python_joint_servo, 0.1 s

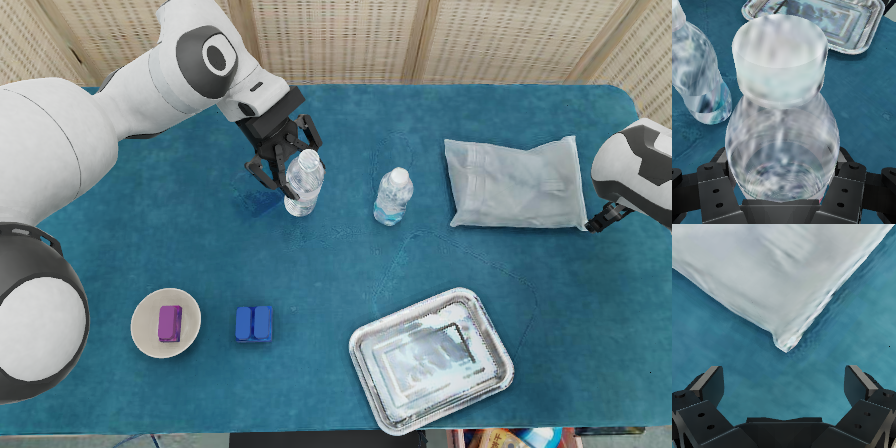R joints -11 27 -7 -111 5 138 -107, 596 -436 92, 0 0 -100, 66 -75 0, 85. L joints 24 42 -32 -90 -15 101 82, 585 109 142, -42 -54 -73, -81 59 2, 56. Camera 227 30 877, 36 2 -93, 9 -100 1
right.servo_j([-0.187, 0.480, -0.127, -1.935, 0.090, 2.405, -1.870])
right.gripper.move(0.085)
left.servo_j([0.419, 0.733, -0.551, -1.574, -0.267, 1.771, 1.435])
left.gripper.move(0.056)

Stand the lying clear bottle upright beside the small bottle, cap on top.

left.servo_j([0.429, 0.781, -0.581, -1.524, -0.311, 1.697, 1.459])
left.gripper.move(0.016)
